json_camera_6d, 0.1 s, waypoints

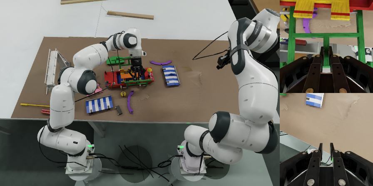R 460 -151 961, -22 50 84, 90 -22 37, 19. L -15 -83 1174, 7 97 25, 99 -10 14, 12. Camera 1126, 2 -46 -89
{"right": {"position": [0.460, -0.151, 0.961], "rotation": [-0.373, -0.835, 0.406, 0.902, -0.224, 0.368], "gripper": 0.019}, "left": {"position": [-0.015, -0.083, 1.174], "rotation": [-0.158, -0.238, 0.958, 0.985, -0.104, 0.137], "gripper": 0.012}}

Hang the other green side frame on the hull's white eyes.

{"right": {"position": [0.460, -0.151, 0.960], "rotation": [-0.373, -0.833, 0.408, 0.903, -0.225, 0.366], "gripper": 0.019}, "left": {"position": [-0.012, -0.089, 1.183], "rotation": [-0.112, -0.238, 0.965, 0.990, -0.114, 0.086], "gripper": 0.000}}
